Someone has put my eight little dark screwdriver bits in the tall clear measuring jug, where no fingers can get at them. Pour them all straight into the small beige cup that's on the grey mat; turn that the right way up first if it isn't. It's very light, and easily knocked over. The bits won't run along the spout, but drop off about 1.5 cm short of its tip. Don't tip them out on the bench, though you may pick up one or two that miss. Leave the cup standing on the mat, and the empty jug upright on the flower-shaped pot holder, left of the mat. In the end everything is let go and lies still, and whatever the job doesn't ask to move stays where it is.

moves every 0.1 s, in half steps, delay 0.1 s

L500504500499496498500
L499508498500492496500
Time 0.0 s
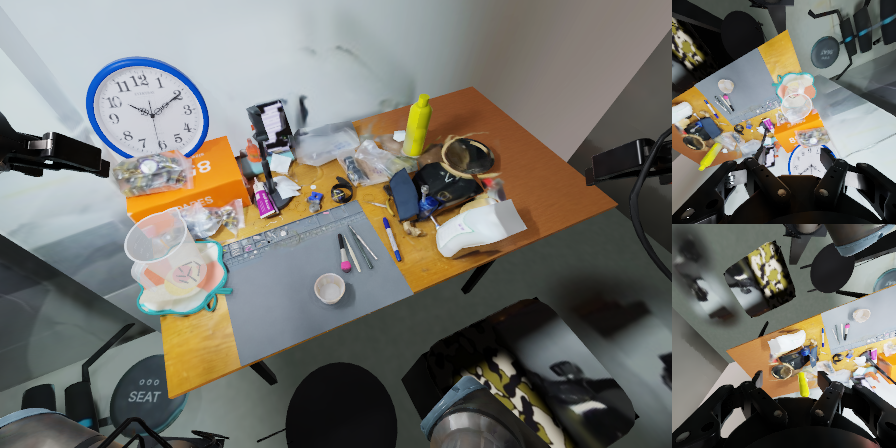C554 R592578324503588548400502502088 L409578331502587550400500504088

L496518498497480488500
L494528494498470480500
L491536493497460476500
L490540492497454472500
L491536493497460476500
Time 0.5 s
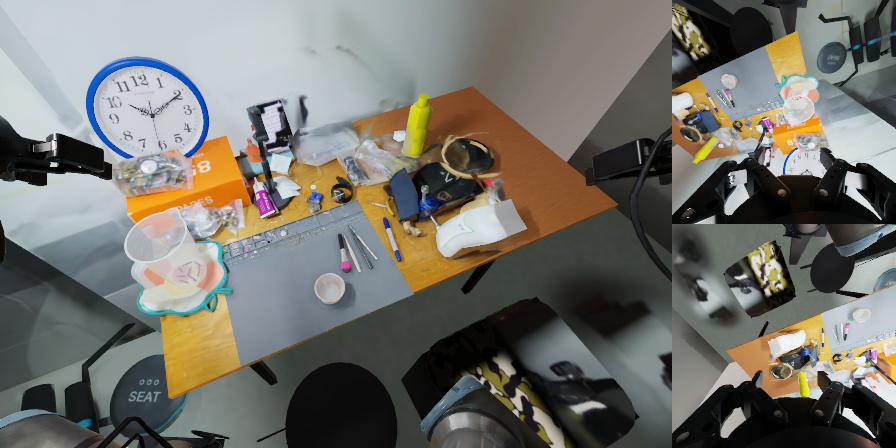C554 R592578324503588548400502502088 L408581330503587549401507493088

L491538493496458474500
L490538492496456474500
L491532493497462479500
L491536493497458476500
L490538492496456474500
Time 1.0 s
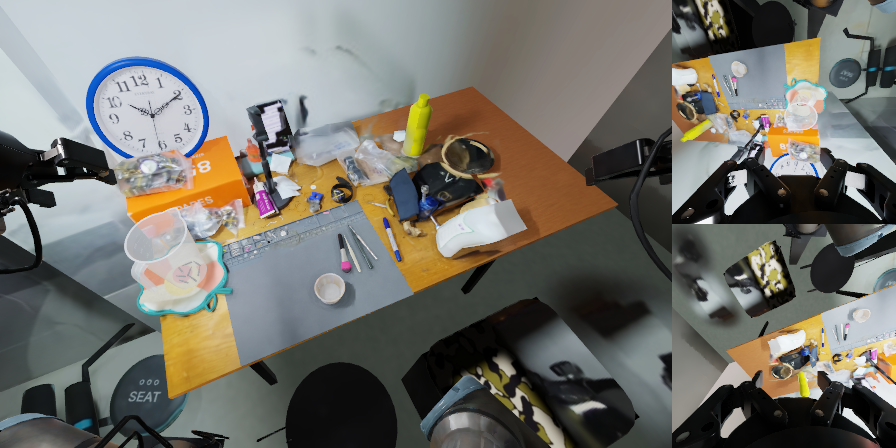C554 R592578324503588548400502502088 L407587329503588548406520471088

L491532493497462479500
L491536493497460476500
L490538495496458474500
L491532493498464478500
L491536493497460476500
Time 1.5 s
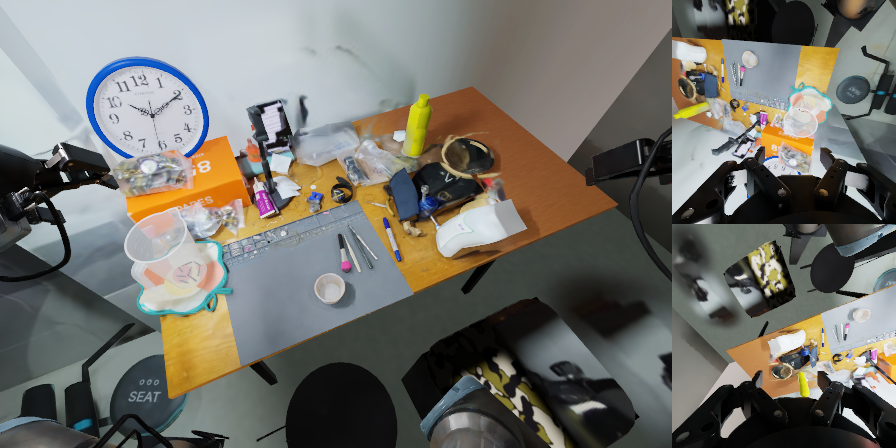C554 R592578324503588548400502502088 L406593328504588547419531450088

L490538492496458474500
L491532493497462479500
L491536493497460476500
L491538493496456474500
L492532495496462477500
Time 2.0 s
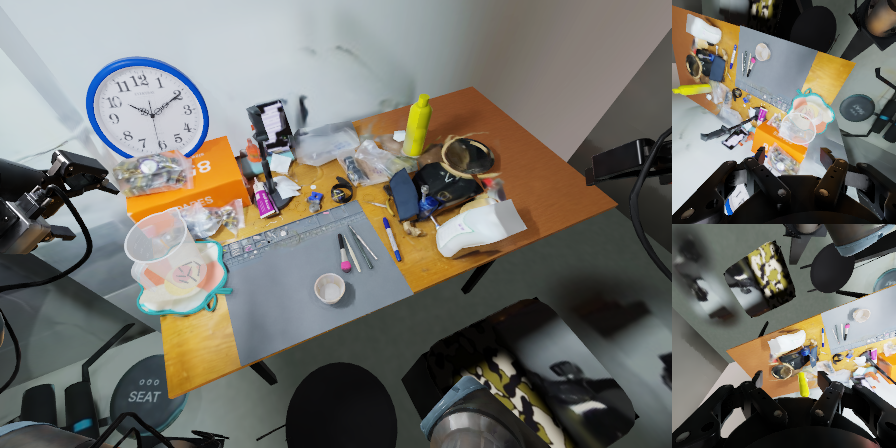C554 R592578324503588548400502502088 L404597327505588547433538436088

L491536493496460474500
L491538493496458474500
L491534493497464479500
L491536493497460476500
L491538493496456474500
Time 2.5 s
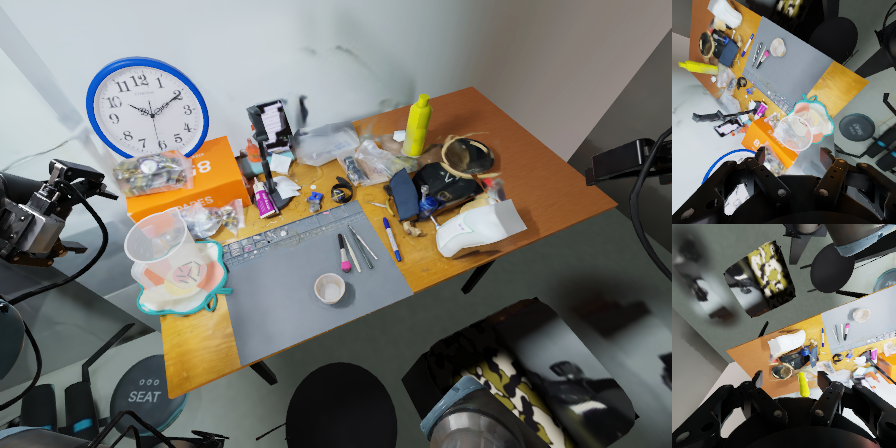C554 R592578324503588548400502502088 L403603326507588546456544422088

L491532493498462478500
L491536493497460476500
L490538492496458474500
L491532493497464479500
L491536493497460476500
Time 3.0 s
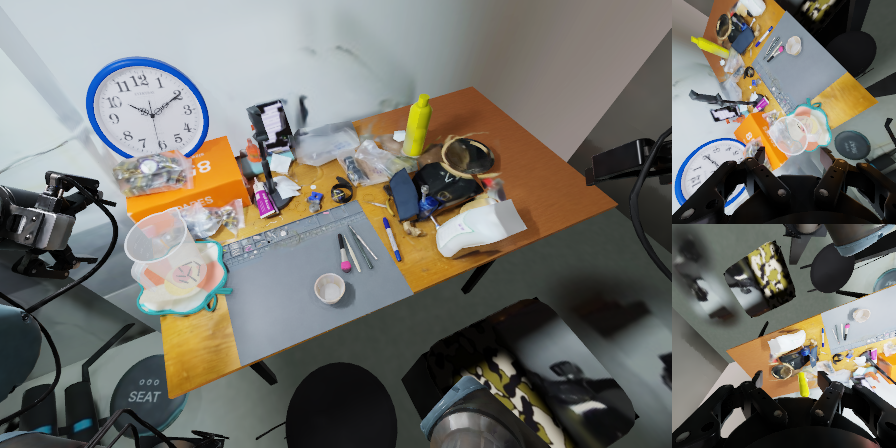C554 R592578324503588548400502502088 L402608325508588546476547415088

L491538493496456474500
L492532495497462479500
L491536493497460476500
L491538493496458474500
L491532493497464479500
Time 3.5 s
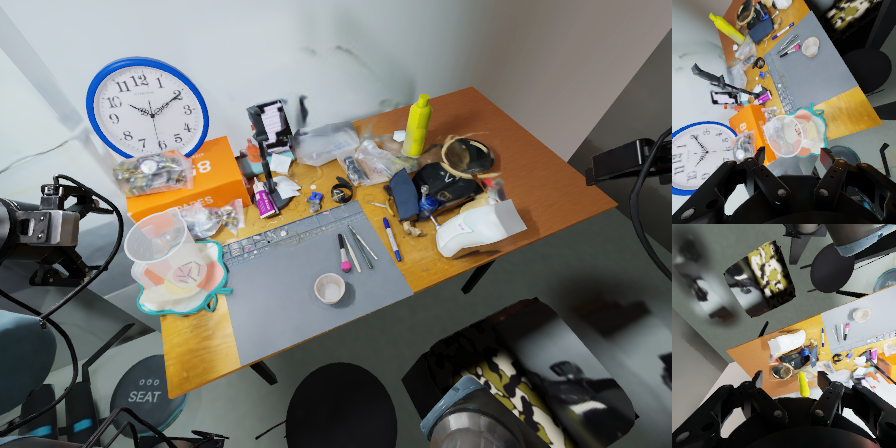C554 R592578324503588548400502502088 L401613325509588547500547412088

L491536493497460476500
L491538493496456474500
L492534495496462477500
L491536493496460474500
L491538493496456474500
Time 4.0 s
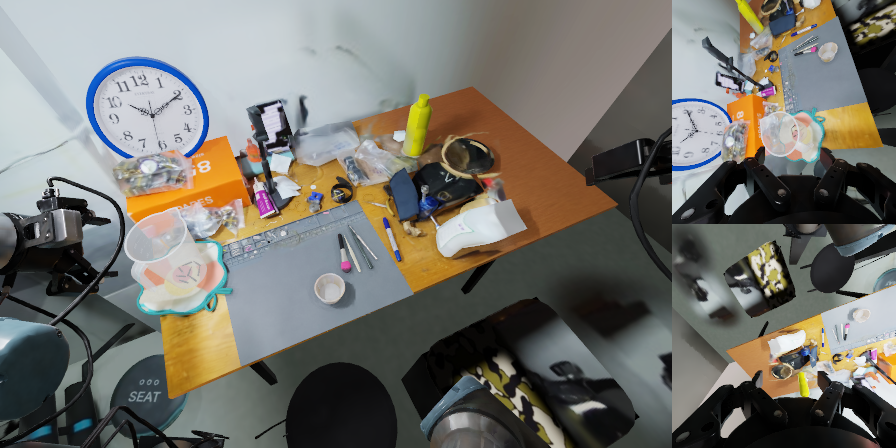C554 R592578324503588548400502502088 L400619324510588547525544413088

L491534493497464479500
L491536493497460476500
L491538493496458474500
L491534493497462479500
L491536493497460476500
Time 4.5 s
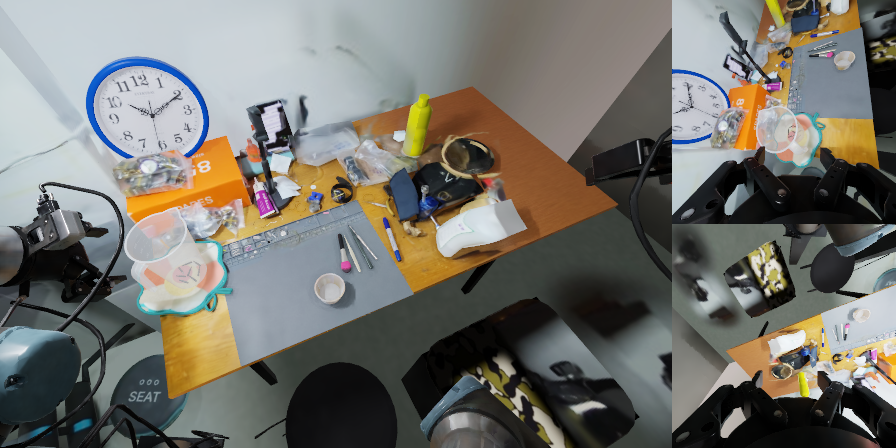C554 R592578324503588548400502502088 L398624323512587548547538420088

L491538493496456474500
L491534493497462479500
L491536493496460477500
L491536493496460477500
L491534493496464477500
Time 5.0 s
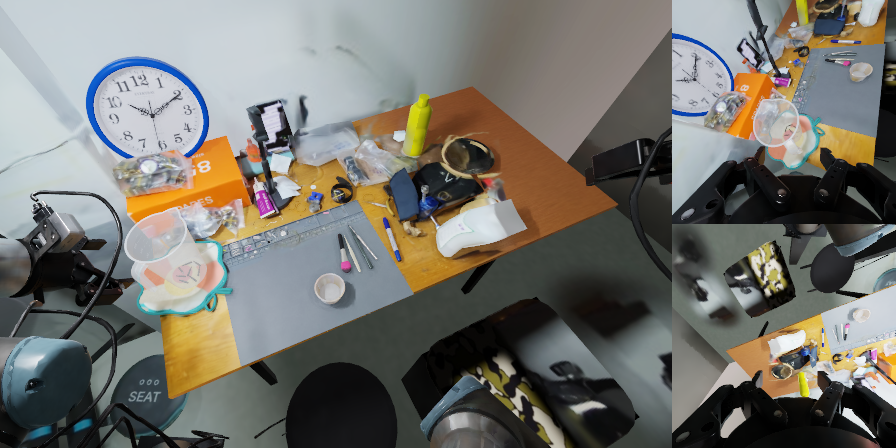C554 R592578324503588548400502502088 L397629322512587549567529432088

L492534495497464476500
L492532495497466479500
L492530495498466480500
L492526495499470482500
L492524495497472483500
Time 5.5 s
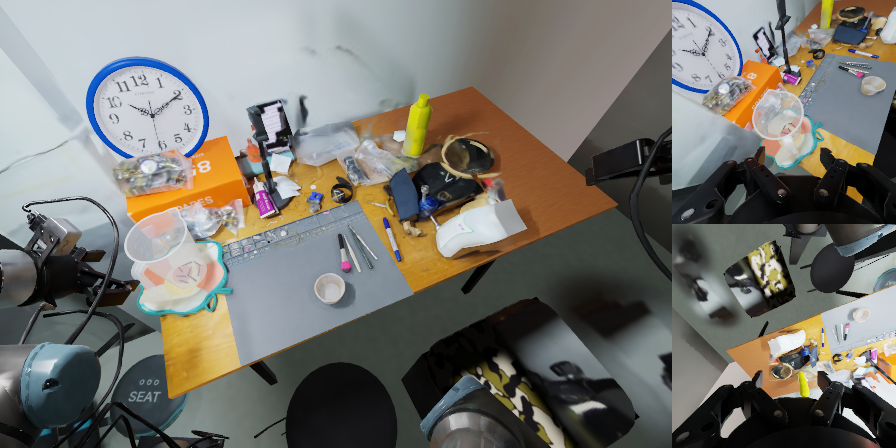C554 R592578324503588548400502502088 L396634321513586549581520445088

L495524496498474485500
L495522496498476485500
L495520496499478487500
L495518496497480488500
L496518498498482489500
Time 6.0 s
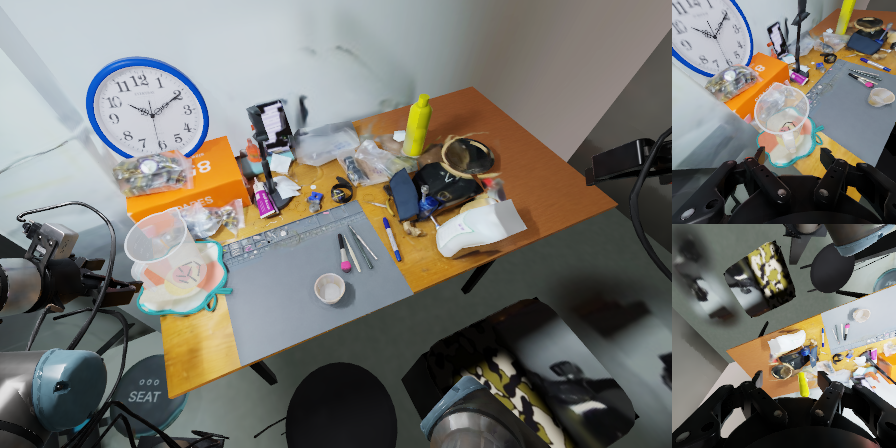C554 R592578324503588548400502502088 L395638320513585550589512456088

L496512498498486492500
L496512498499488494500
L496510498499488494500
L496510498499488494500
L497510499499488494500
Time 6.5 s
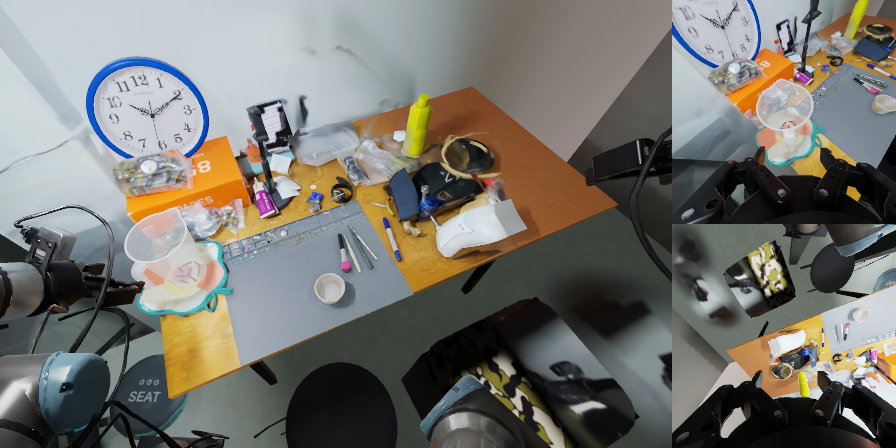C554 R592578324503588548400502502088 L395639320513585551592508463088

L497510499499490494500
L497510499499490494500
L497510499499490494500
L499510498500490493500
L499510498500490493500
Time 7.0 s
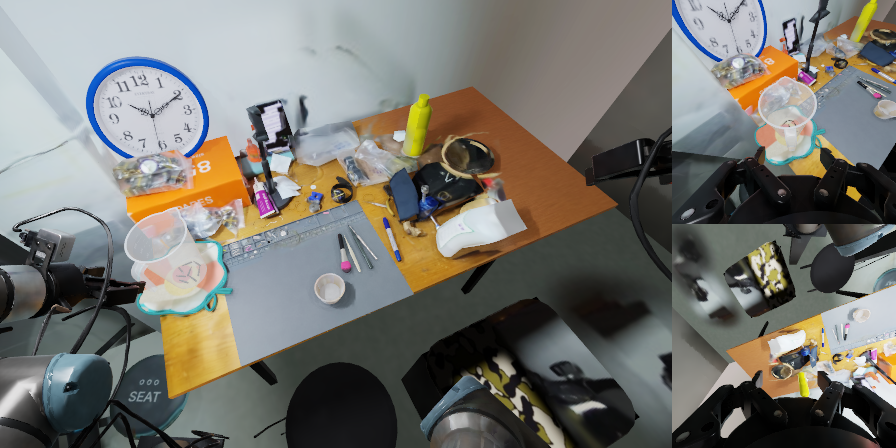C554 R592578324503588548400502502088 L395641320513585551595505468088

L498508497500490496500
L499506498500494496500
L497506499500494496500
L497506499500494496500
L497508499500492496500
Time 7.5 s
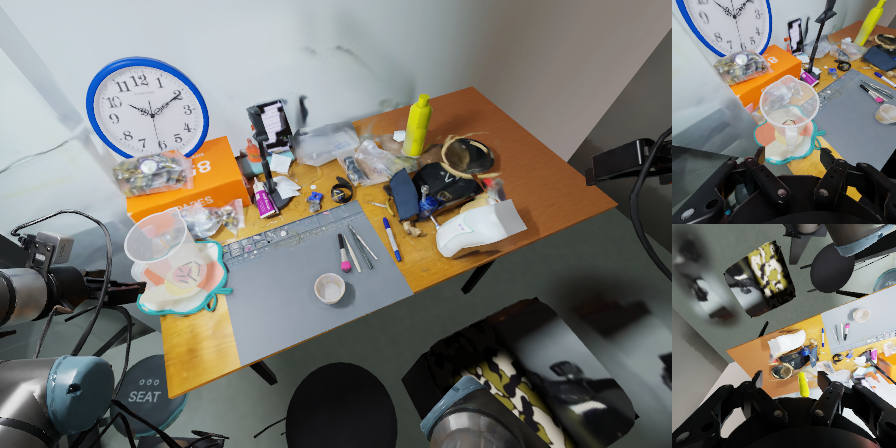C554 R592578324503588548400502502088 L394642320513585551596502472088

L497508499500492496500
L499506498500494496500
L499504498
hold
hold
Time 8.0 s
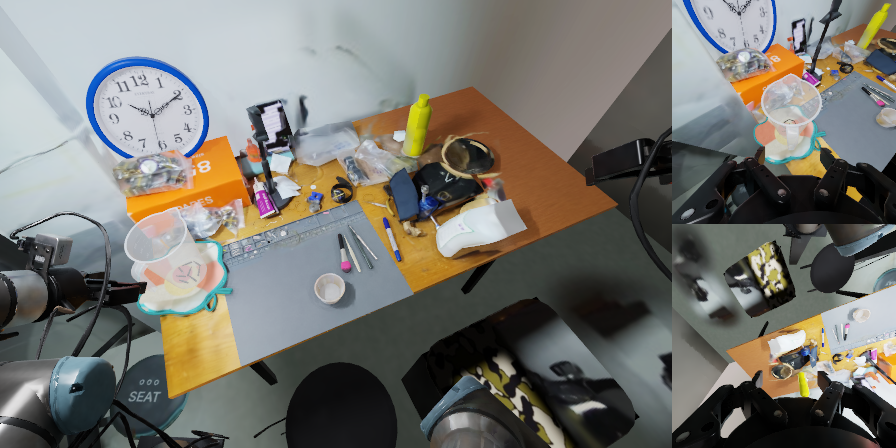C554 R592578324503588548400502502088 L394643319513585552597500475088

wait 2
L499506503
L501510506
L504520514500500500475
L507528519500500500475
L507534524500500500475
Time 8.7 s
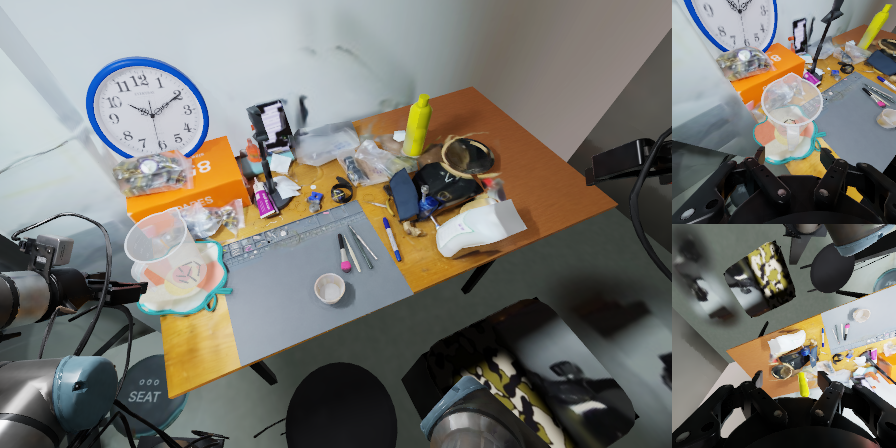C554 R592578324503588548400502502088 L394644320514585552597499476088

L507528519
L508530521500500500465
L508530521502500499478
L507534524502500499478
L507528519502500499478
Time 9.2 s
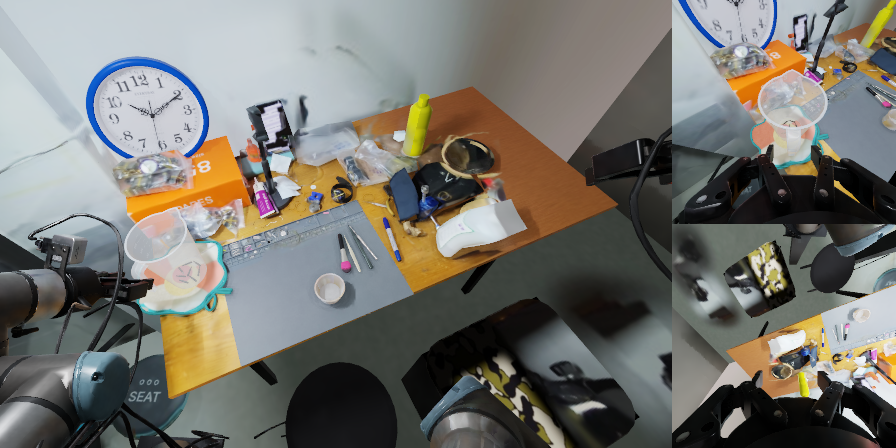C554 R592578324503588548400502502088 L395649323514584552597499476051

L506524517502500499487
L506522515
L504514511500500500481
L502510508500500500481
L502504503500502500461
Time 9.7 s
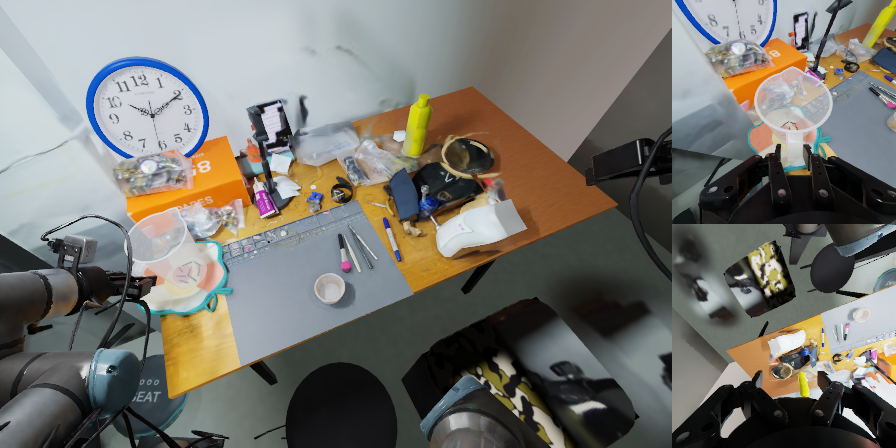C554 R592578324503588548400502502088 L396652326514584552597498476038

L501502502500502500463
L501500502500502500473
L501500502500500500478
L501498502500500500481
L501498502500500500481
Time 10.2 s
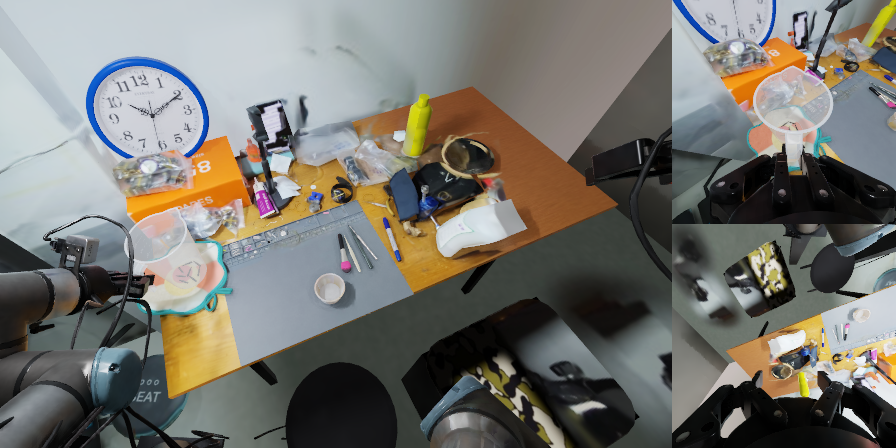C554 R592578324503588548400502502088 L396653326515584552597498476020

L501486502500500500481
L500474500
L517452497489498502490
L534432494479496503490
L556418488464494505490
L571410483453492507490
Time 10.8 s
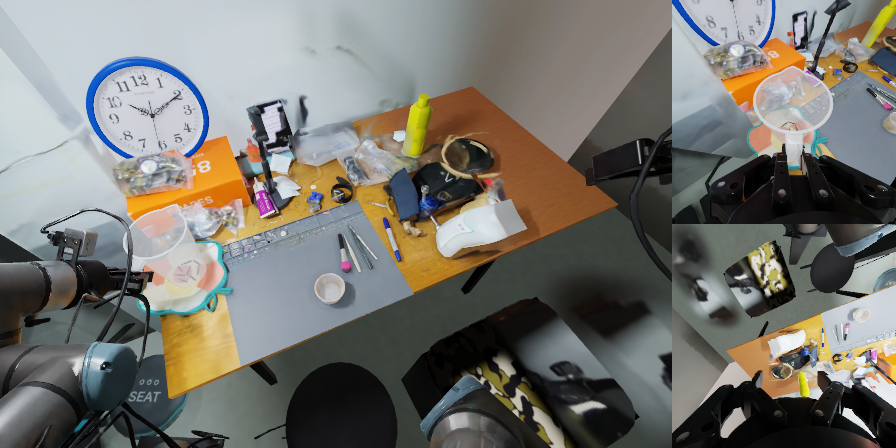C554 R592578324503588548400502502088 L398648326514586549597498476020

L583404478447492509490
L589402477442490509490
L588404475442492509490
L584408477445492510490
L568426481456492508490
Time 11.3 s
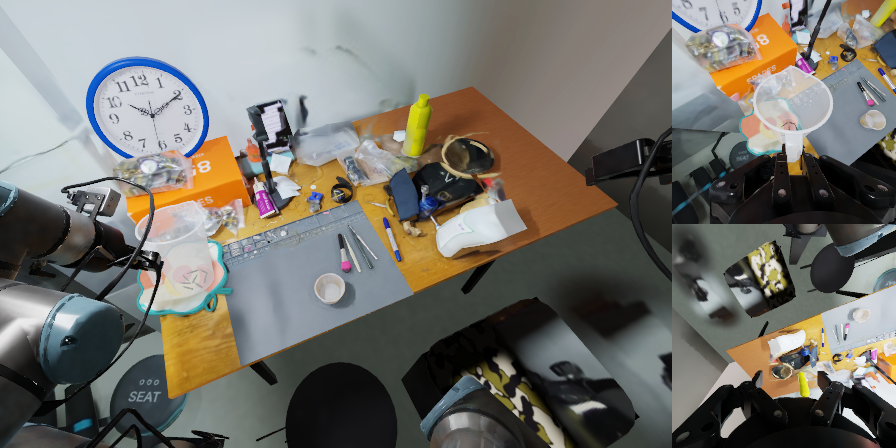C554 R592578324503588548400502502088 L410635324509597524598495481020

L554442484465494507490
L533462489477496504490
L520478495486498504490
L511488496494498501490
L506494499
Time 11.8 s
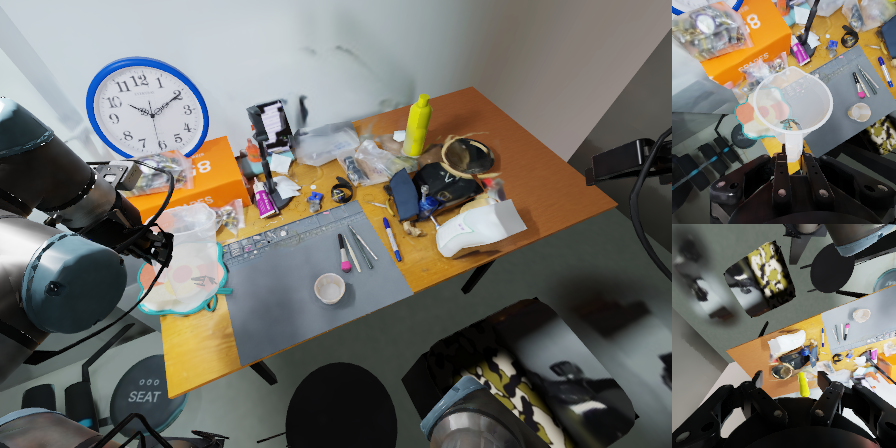C554 R592578324503588548400502502088 L418627321506600507599496485020

L503498498
L502498499
hold
hold
hold
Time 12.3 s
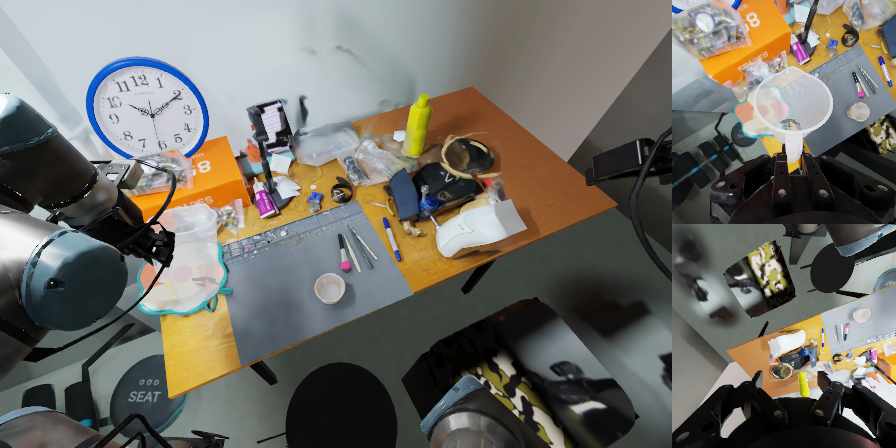C554 R592578324503588548400502502088 L418626321505600506599496485020

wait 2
L517502501495502499490
L562508502478502494490
L630516499455500492490
L705522489431498490490
L772528472408494494490
L728524473424494497490
L757526454413490506490
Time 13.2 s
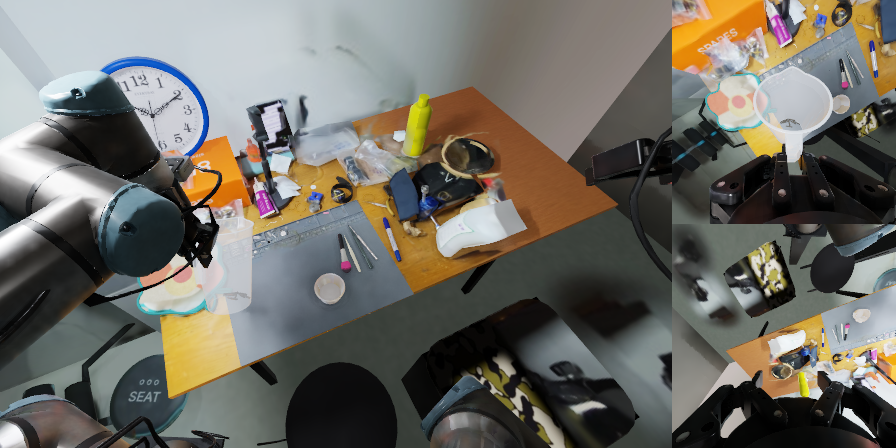C554 R592578324503588548400502502088 L440628321510598481598488488020

L770528437410486517490
L715522443426488516490
L723526432427486525490
L703526430433488528490
L670524438445490528490
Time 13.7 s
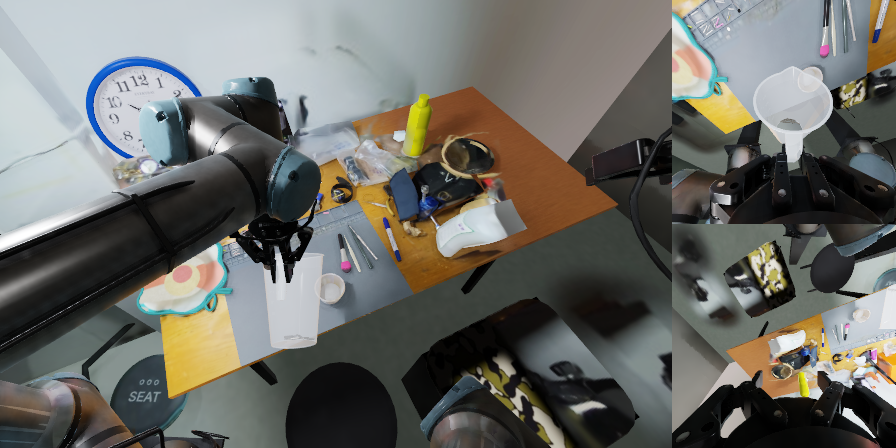C554 R592578324503588548400502502088 L476632313507582443600491498020

L621518453461492521490
L573512470476494514490
L539508484488496507490
L519504493493498504490
L510502497
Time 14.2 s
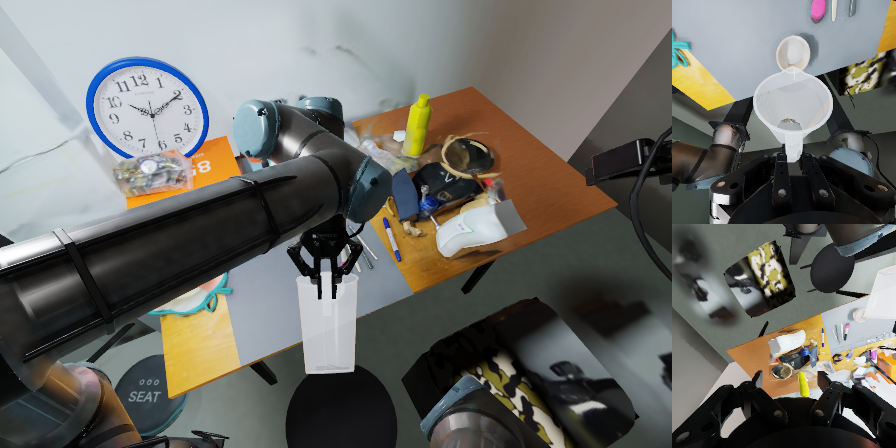C554 R592578324503588548400502502088 L493634306501570429600501503020

L503502498
hold
hold
hold
hold
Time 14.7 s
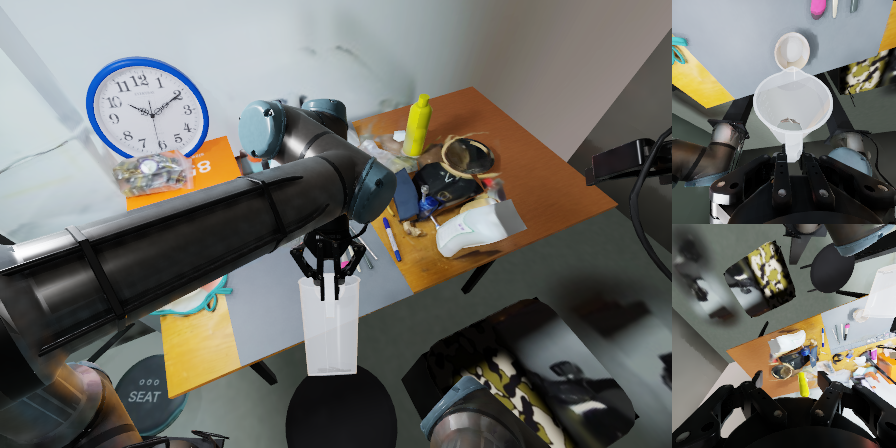C554 R592578324503588548400502502088 L494635306501569428600502503020

hold
hold
L498502508495500499490
L499502514488500500490
L497504523479500501490
L500504531474500499490
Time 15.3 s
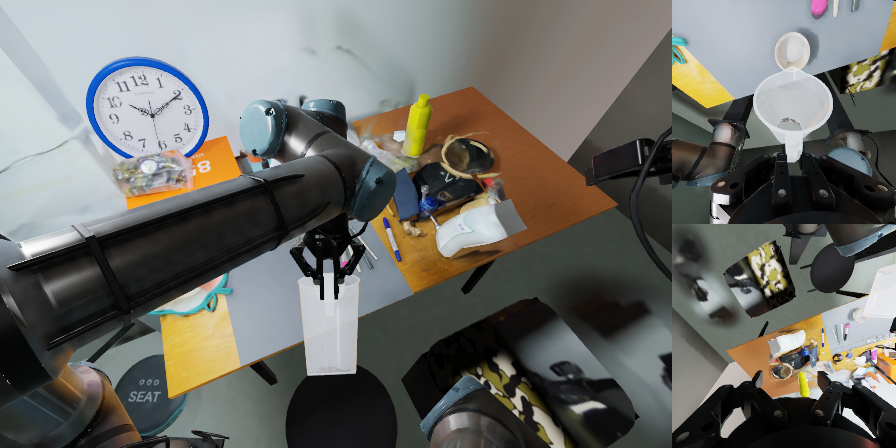C554 R592578324503588548400502502088 L494635306501568426600502503020

L498506536469500500490
L499508540467500499490
L500506542465500500490
L500506542465500500490
L500504539467500499490
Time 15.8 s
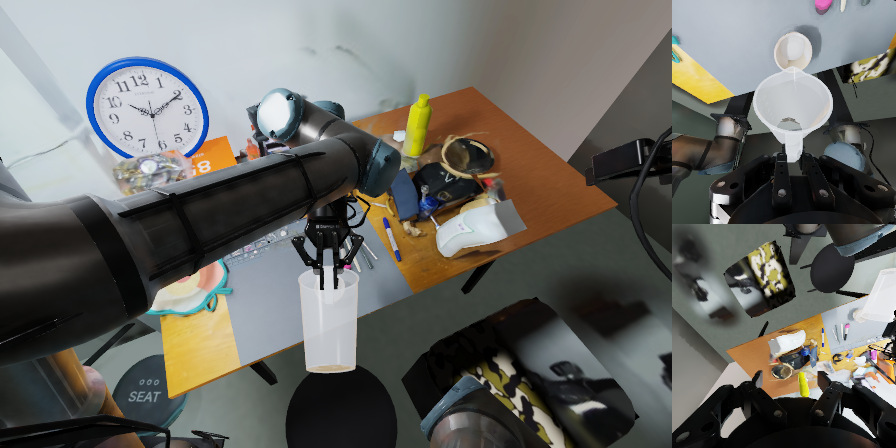C554 R592578324503588548400502502088 L494636312501554416600502502020

L500504535471500499490
L500504531477500500490
L500502523481500500490
L500502519486500499490
L500502516488500500490
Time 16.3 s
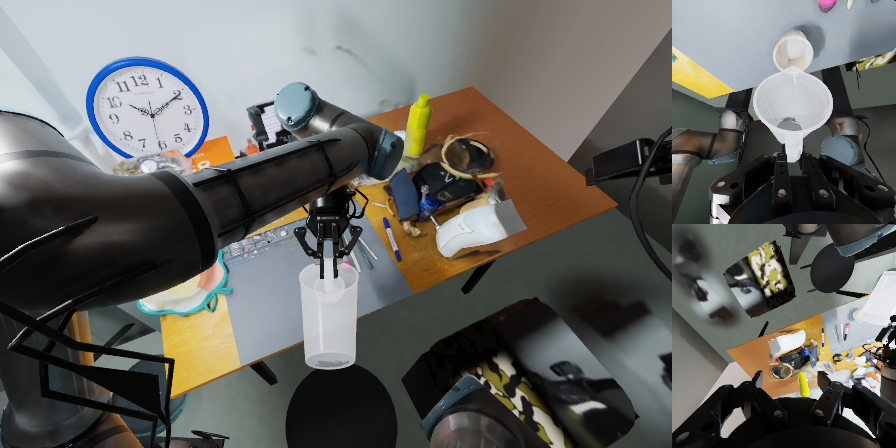C554 R592578324503588548400502502088 L494636317501543410600502502020

L499502514490500499490
L500502512490500499490
L500500512491498501490
L500500512491498501490
L500500512491498501490
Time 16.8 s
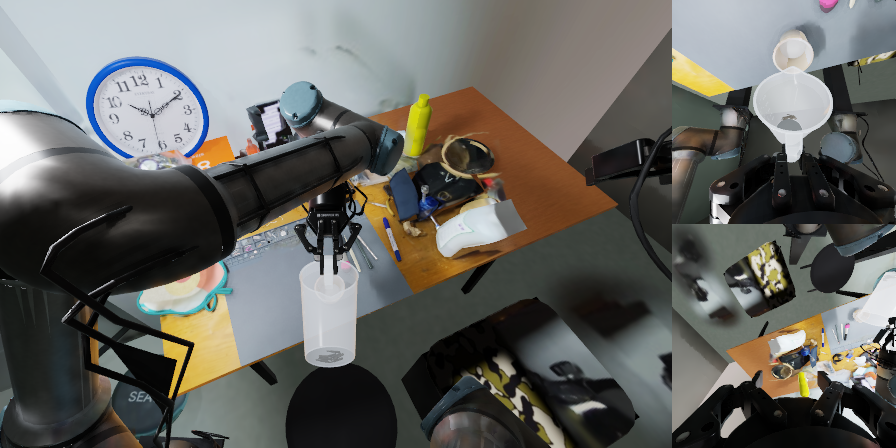C554 R592578324503588548400502502088 L494636319501537407600502502020

L500502512491500501490
L500502512491500501490
L500502512491500501490
L500500512493500500490
L500500512493500500490
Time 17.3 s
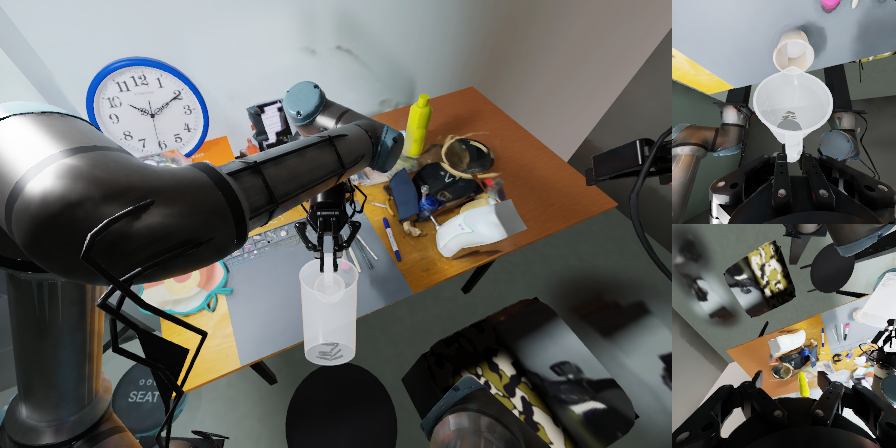C554 R592578324503588548400502502088 L493637320501534406600502502020

L500500512492500498490
L500500512490500499490
L500500512490500499490
L500498512491500501490
L500498512491500501490
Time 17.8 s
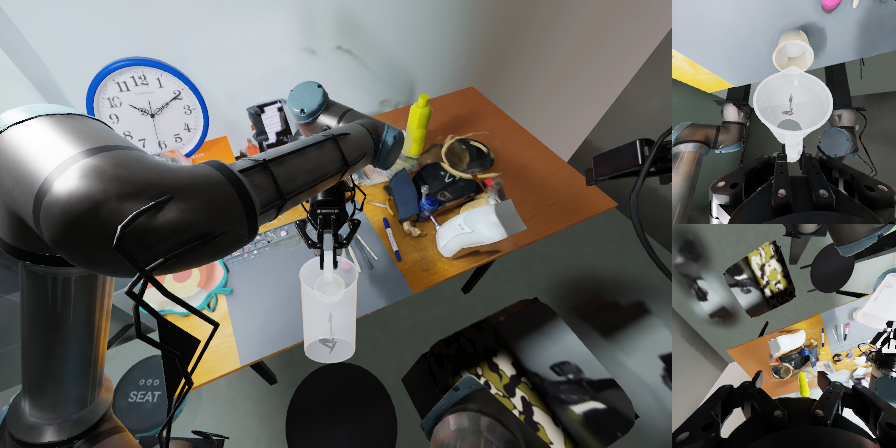C554 R592578324503588548400502502088 L493637322501529404600502502020

L500500512491500501490
L500500512493500500490
L500500512493500500490
L500500512493500500490
L500500512491500501490
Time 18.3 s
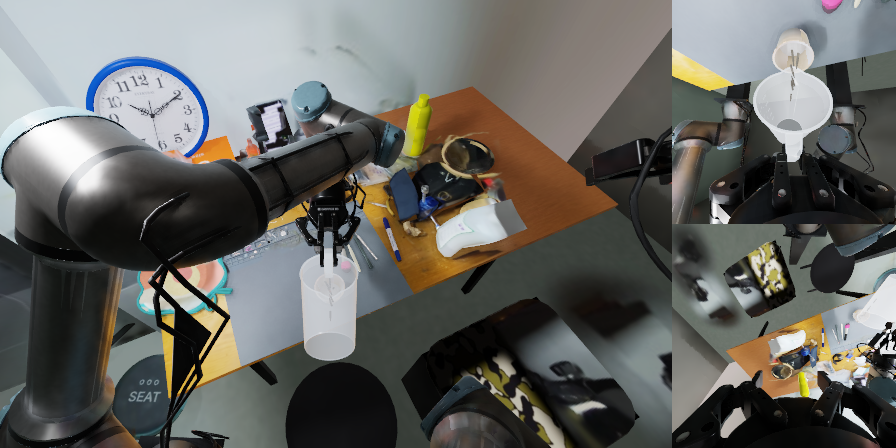C554 R592578324503588548400502502088 L493636323501525403600502502020

L501500509493500500490
L501500509493500500490
L501500509493500500490
L499500510493500500490
L500500507
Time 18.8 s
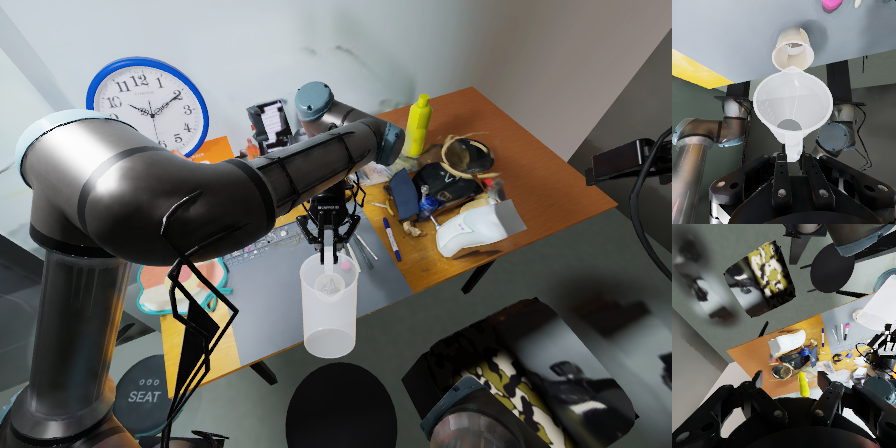C554 R592578324503588548400502502088 L494636325501522402600502501020

L500500507
L500500507496500500490
L500502507496500500490
L500502507494500501490
L498502508494500501490
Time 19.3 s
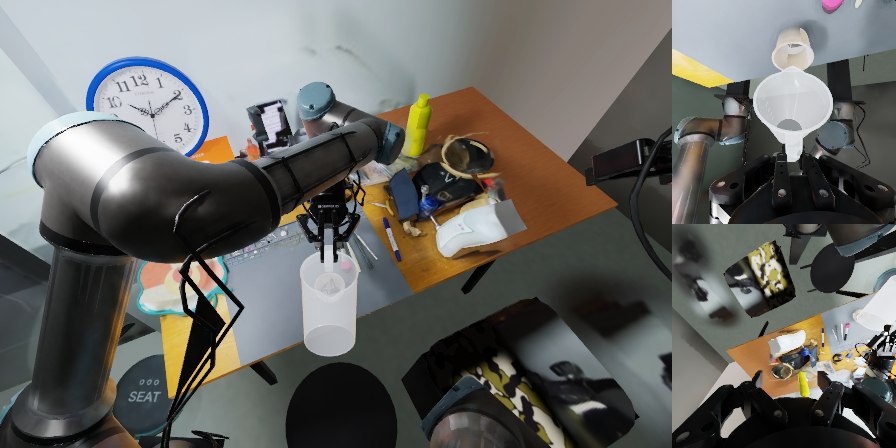C554 R592578324503588548400502502088 L494636326501519402600502501020

L498500508493498500490
L499500510493498500490
L499500510493500500490
L500500507
L500500504
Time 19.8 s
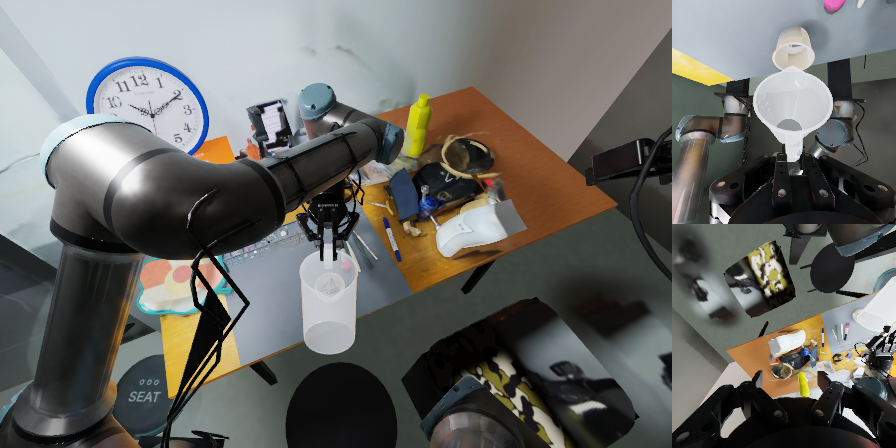C554 R592578324503588548400502502088 L493636327501516401600502502020

hold
hold
hold
hold
hold
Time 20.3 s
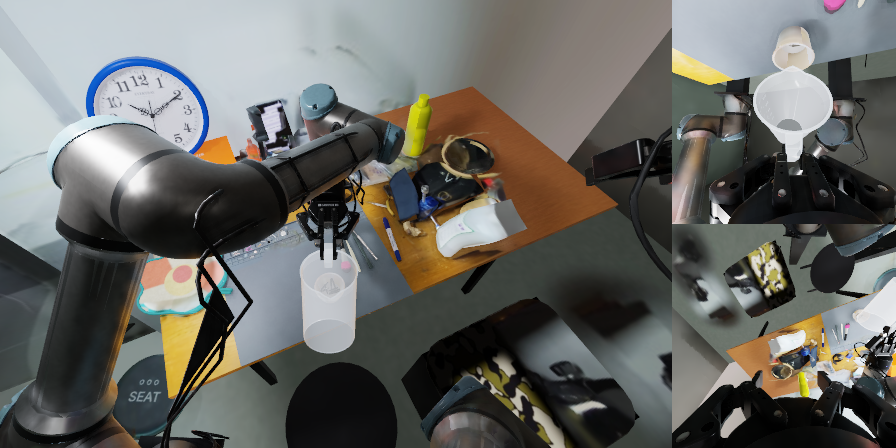C554 R592578324503588548400502502088 L493636327501515401600502501020

hold
L498480501506500499490
L496458500513500499490
L489454502528502497490
L485454502544502495490
L479464501554504493490
L478472502563504493490
L477476500566506493490
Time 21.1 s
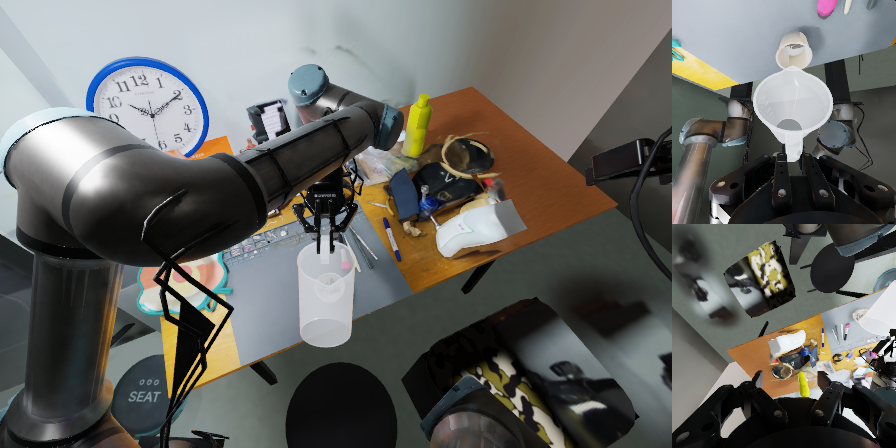C554 R592578324503588548400502502088 L492631328500530405600500500020

L478478502568506492490
L478478502568506492490
L478478502569506491490
L478478502569506491490
L478478502570506493490
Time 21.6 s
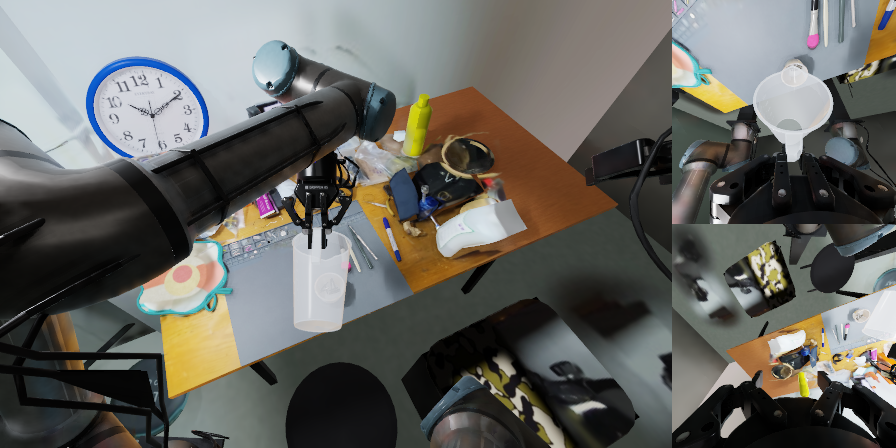C554 R592578324503588548400502502088 L488627328499563423600496496020

L477476504570506493490
L477476504570506493490
L477476504569506491490
L477476504568506492490
L479478503565504492490
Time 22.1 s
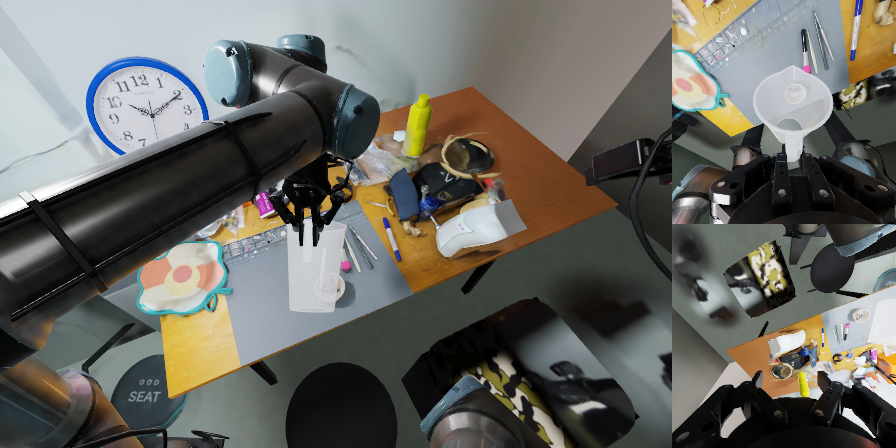C554 R592578324503588548400502502088 L484624329500587450599495491020

L479478503563504493490
L483482503551504493490
L488486503541504494490
L492490502527502495490
L496494500517502497490
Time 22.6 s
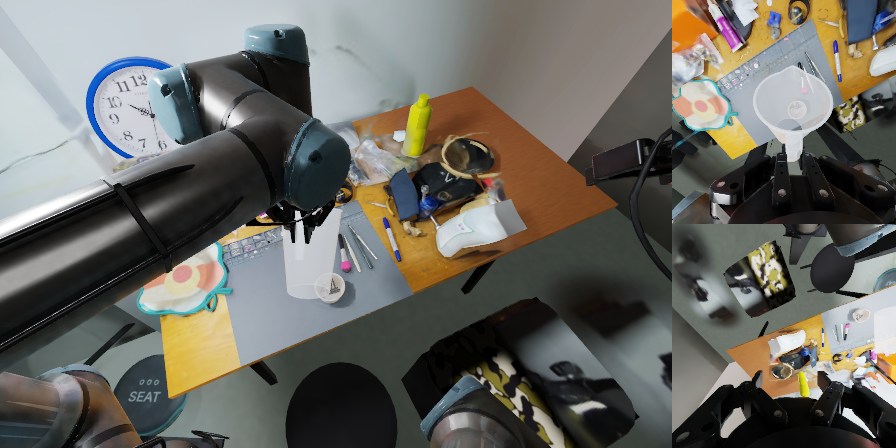C554 R592578324503588548400502502088 L481622329502597474599495487020

L497496499509500499490
hold
hold
hold
hold
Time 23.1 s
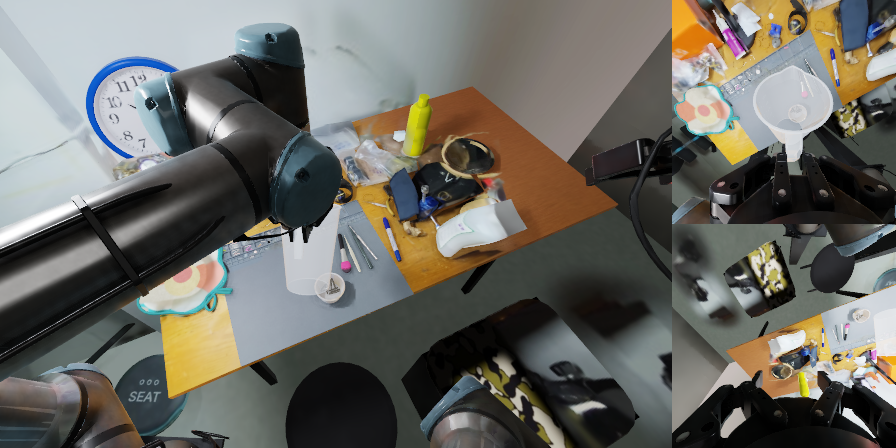C554 R592578324503588548400502502088 L481621329502598480599495487020

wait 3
L495504503501500497490
L479510512504500495490
L454522525508502490490
L421534540516502484490
L388548551523502479490
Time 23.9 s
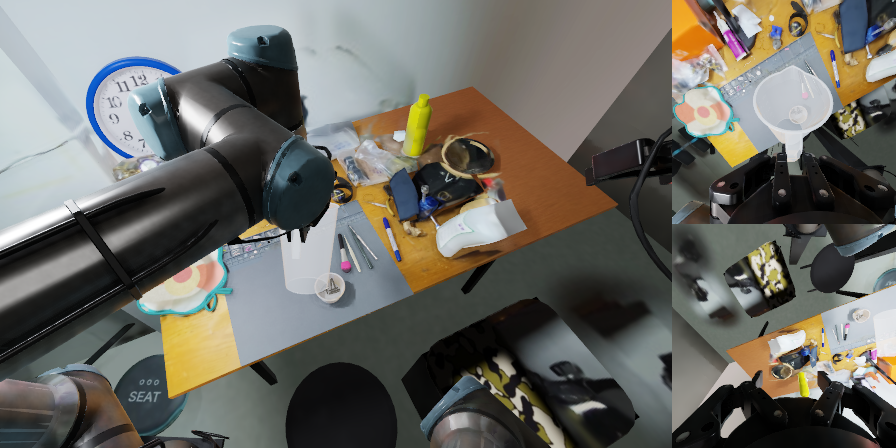C554 R592578324503588548400502502088 L479622331504598481599493487020

L355560557532502476490
L323568555539502476490
L296574548548502478490
L276576534554502482490
L263576513559502486490
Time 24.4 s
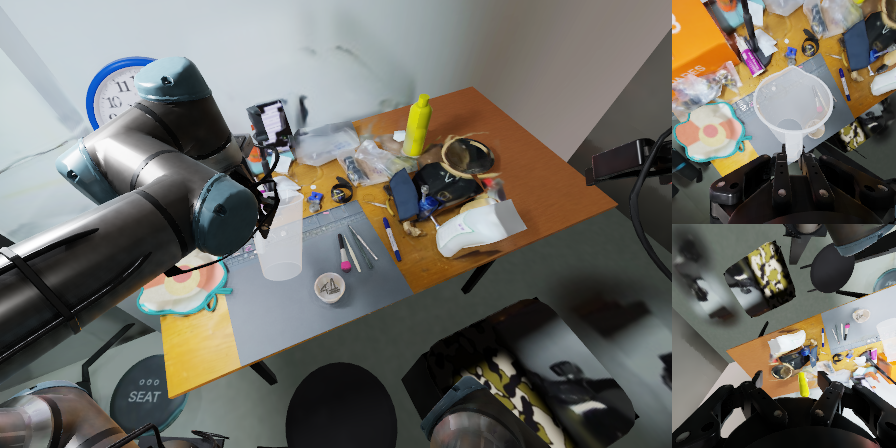C554 R592578324503588548400502502088 L457631339516599498597484484020

L258574493560500492490
L261570471562500498490
L272566450561500505490
L289558435557498510490
L313552425553498515490
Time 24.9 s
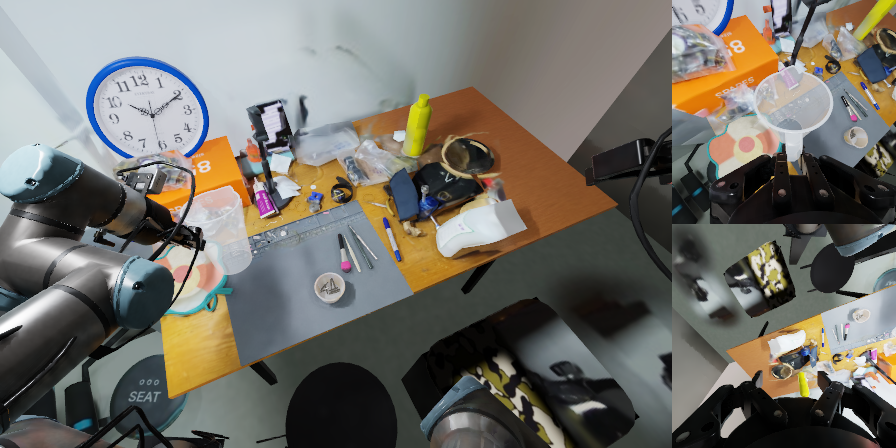C554 R592578324503588548400502502088 L418643337520593531597487478020

L342542422544496515490
L374534429535496516490
L411524444526498512490
L442514462517498509490
L466508478510498505490
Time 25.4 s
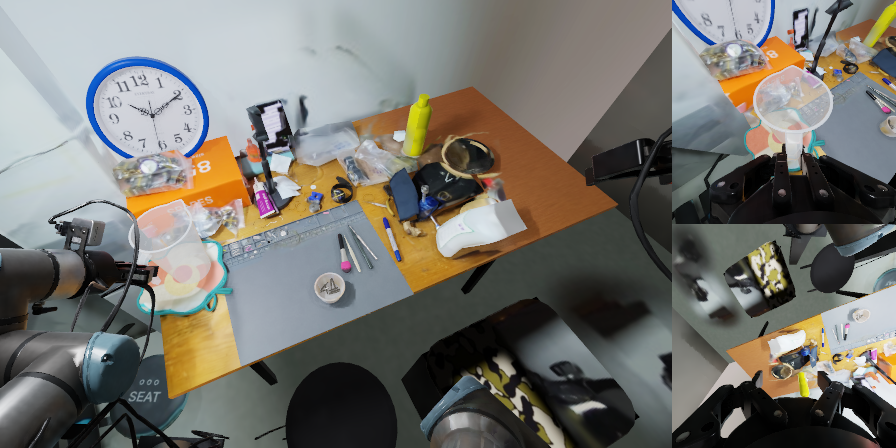C554 R592578324503588548400502502088 L399648328513587548597497477020

L481504488
L491502493
L496502498
hold
hold
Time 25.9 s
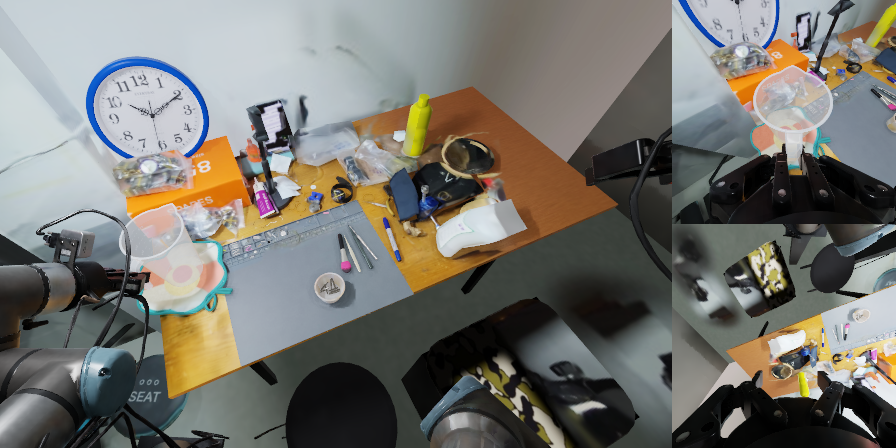C554 R592578324503588548400502502088 L396649325512585551598500478020

hold
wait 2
L500504500
L500510500
L500514500
L500516500
